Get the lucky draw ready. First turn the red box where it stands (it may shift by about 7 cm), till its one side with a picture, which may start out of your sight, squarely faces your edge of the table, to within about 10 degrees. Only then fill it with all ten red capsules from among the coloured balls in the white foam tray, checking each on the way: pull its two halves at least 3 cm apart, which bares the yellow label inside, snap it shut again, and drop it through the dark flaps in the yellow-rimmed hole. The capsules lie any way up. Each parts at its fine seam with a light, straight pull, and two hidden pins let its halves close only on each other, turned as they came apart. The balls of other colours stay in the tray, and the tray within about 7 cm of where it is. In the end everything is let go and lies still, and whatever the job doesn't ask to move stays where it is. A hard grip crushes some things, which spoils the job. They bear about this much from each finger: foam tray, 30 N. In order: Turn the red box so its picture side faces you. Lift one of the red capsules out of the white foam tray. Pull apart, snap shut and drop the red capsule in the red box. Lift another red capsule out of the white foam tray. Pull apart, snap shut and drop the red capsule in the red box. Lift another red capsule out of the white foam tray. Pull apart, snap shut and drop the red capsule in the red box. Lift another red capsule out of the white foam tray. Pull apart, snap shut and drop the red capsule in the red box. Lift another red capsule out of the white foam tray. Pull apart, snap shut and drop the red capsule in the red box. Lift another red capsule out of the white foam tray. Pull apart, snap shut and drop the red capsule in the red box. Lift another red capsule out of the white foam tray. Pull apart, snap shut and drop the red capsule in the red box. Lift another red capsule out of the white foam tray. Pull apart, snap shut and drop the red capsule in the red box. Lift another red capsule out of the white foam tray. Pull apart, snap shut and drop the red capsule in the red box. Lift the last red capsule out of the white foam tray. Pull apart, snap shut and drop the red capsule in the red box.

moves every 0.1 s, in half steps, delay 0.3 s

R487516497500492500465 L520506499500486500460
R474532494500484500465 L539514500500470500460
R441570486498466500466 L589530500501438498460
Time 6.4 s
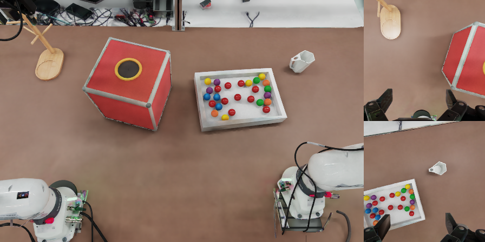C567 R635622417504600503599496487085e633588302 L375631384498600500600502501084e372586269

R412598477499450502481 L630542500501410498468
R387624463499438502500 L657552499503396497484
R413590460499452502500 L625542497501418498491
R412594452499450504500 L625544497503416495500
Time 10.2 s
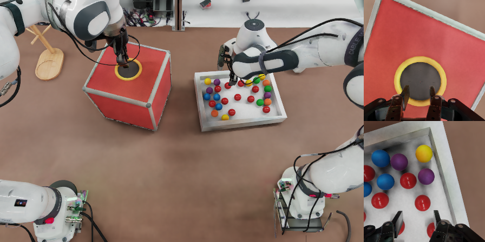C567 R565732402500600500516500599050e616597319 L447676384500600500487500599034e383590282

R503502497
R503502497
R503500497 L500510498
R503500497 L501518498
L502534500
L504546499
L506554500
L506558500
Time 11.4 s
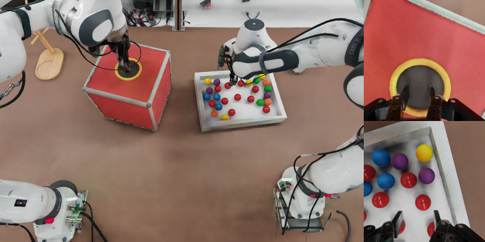C567 R565732401500600500516500599050e616597319 L447684384499600499487501599034e383591285

L502538500
L502530501
L502516501
L502508501
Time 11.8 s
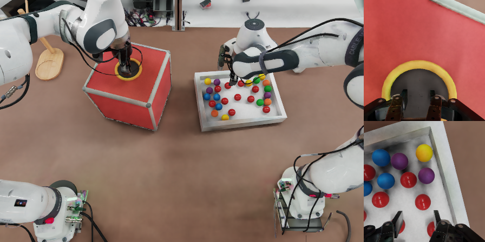C567 R565732401500600500516500599050e616597319 L448691383499600498487502599034e383592287

hold
hold
L502502501504500499540
L500502500502500500540
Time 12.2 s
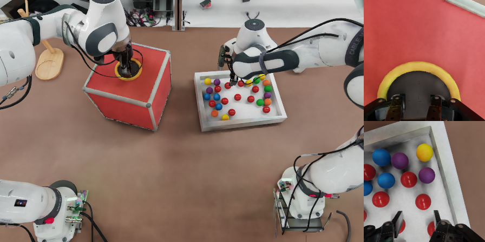C567 R565732401500600500516500599050e616597319 L448694383499600498487502599034e383592288

L498500499502500500540
L496500499502500500535
L496498499500500500523
L496498499500500500524
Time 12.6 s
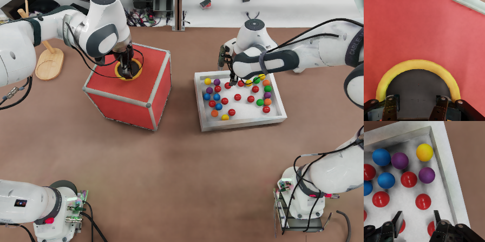C567 R565732401500600500516500599050e616597319 L448694384500600499487501599055e383592288

L496498499500500500524
L496498499500500500524
L496498499500500500524
L496498499500500500524
L496498499500500500524
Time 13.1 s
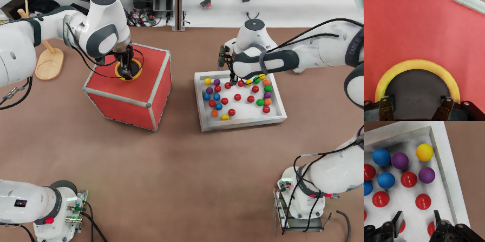C567 R565732401500600500516500599050e616597319 L448694384500600499487501599060e383592288

L496496499500500500524
L496494499500500500524
L495488497500500500524
L495482497500500500524
L495476497500500500524
L498470499500500500524
L498466499500500500524
L500464498500500500524
L501464498500500500524
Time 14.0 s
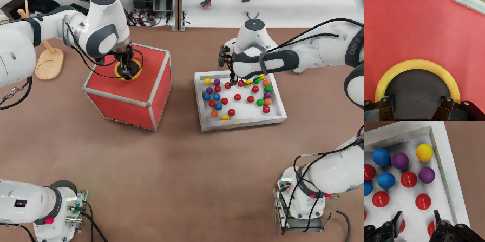C567 R565732401500600500516500599050e616597319 L448694384500600500487500599060e383592288

L501464498500502500524
L501464498500502500524
L501464498500502500524
L501464498500502500524
L503464497501502498524
L506466500501502498524
L509472502501502498523
L511482501501500498523
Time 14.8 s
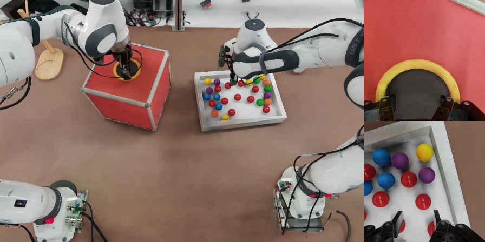C567 R565732401500600500516500599050e616597319 L447694383499600499486501599060e383592287

L511492501499500496523
L509500502500500498523
L507506502498500499523
L505506503500500500523
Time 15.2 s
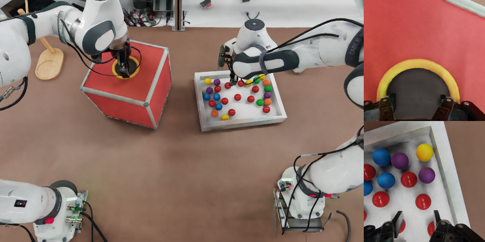C567 R565732401500600500516500599050e616597319 L447690383499600500487499599061e383591285

L505506503500500498523
L505506505500500498523
L505506505500500498523
L505506505500500500523
L505506505500500500523
L503504505500500500523
L501500506500500500523
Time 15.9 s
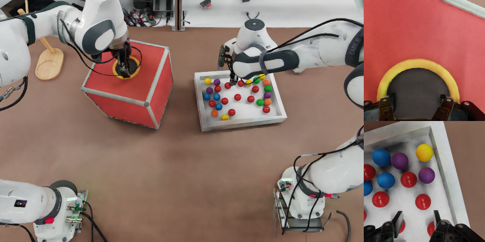C567 R565732401500600500516500599050e616597319 L447689383500600500487500599061e383591285

L500498506502500500523
L499498504502500500523
L499498502502500500523
L496500501500500500523
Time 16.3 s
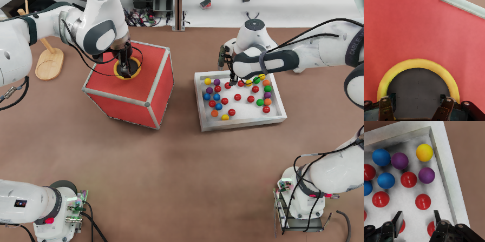C567 R565732401500600500516500599050e616597319 L448690383500600499487501599061e383591286

L496500501500500500523
L496500501500500500523
L496500501500500500523
L498500500500504500523
L498500500500510500523
L498498500500522500523
L500498500500532500523
L500498500500544500523
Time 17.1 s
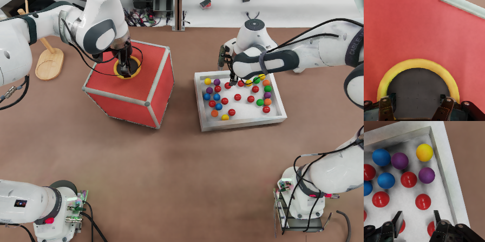C567 R565732401500600500516500599050e616597319 L448690384500600499488501599061e383591286

L502496500500554500523
L501496498500566500523
L501496498500574500523
L501496498500578500523
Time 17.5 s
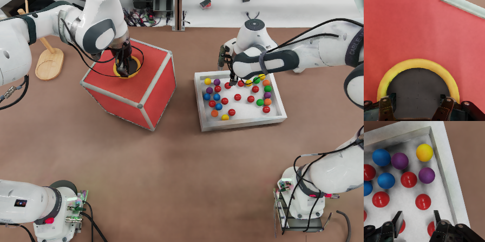C567 R565732401500600500516500599050e616597319 L448690384500600500506500600061e383591286

L501494498500580500523
L501494498500580500523
L501494498499580502523
L501496496499580502523
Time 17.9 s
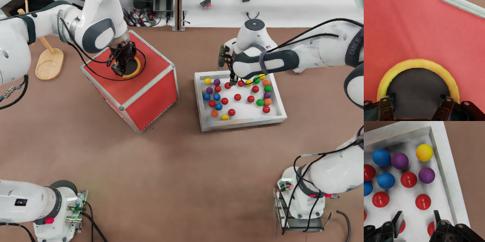C567 R565732401500600500516500599050e616597319 L448689384500600500543500590061e383591286

L501498496499582502523
L499498496499582502523
L499500496497582503523
L498500499497582503523
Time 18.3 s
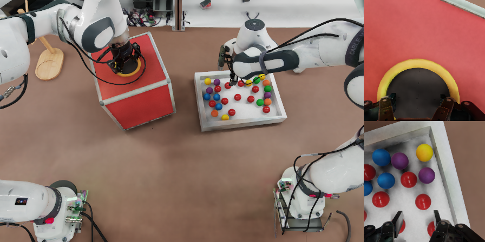C567 R565732401500600500516500599050e616597319 L448689384501600501576499565061e382591286

L500500498497582505523
L500500498499582504523
L498500499499582504523
L496500499499582504523
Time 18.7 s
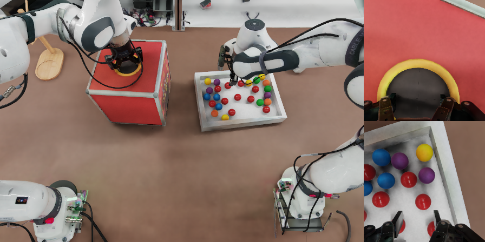C567 R565732401500600500516500599050e616597319 L448689384502600501596498526061e382591287

L494500500499582504523
L494500501499582504523
L496500501500582506523
L496498501500582506523
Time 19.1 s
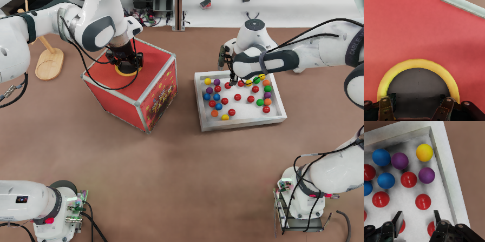C567 R565732401500600500516500599050e616597319 L448689383502600501599498483061e382592287

L496498499500582506523
L496500499499578504523
L496502499499574504523
L496504499499564504523
